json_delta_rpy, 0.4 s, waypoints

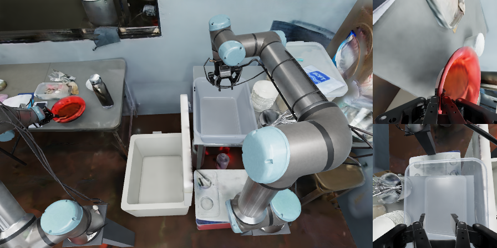R 499 -250 1083, -8 -20 -98, 6 98 -21, 50. L 612 708 768, 40 -60 -69, 39 -57 72, 4. Camera -160 -40 1799, 55 -2 -84, -5 -100 -1

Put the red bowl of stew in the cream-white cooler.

{"right": {"position": {"x": 0.1, "y": 0.0, "z": 0.0}}, "left": {"position": {"x": -1.4, "y": -0.6, "z": 2.4}, "grip": 0.00}}
